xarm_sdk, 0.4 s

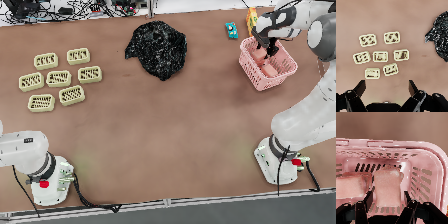R 518 -574 117, 1 0 -100, 94 34 1, 69. L 570 498 478, -5 -4 -100, -1 -100 5, 91. Camera -288 -18 1116, 45 -2 -90, -8 -100 -2
right.set_servo_cartesian([517.5, -574.3, 116.9, 179.6, 0.0, 109.9])
right.set_gripper_position(648)
left.set_servo_cartesian([570.3, 497.6, 477.7, 177.4, 3.0, -0.9])
left.set_gripper_position(850)

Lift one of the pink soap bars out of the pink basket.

right.set_servo_cartesian([518.4, -572.7, 116.2, 180.0, 0.0, 109.3])
right.set_gripper_position(271)
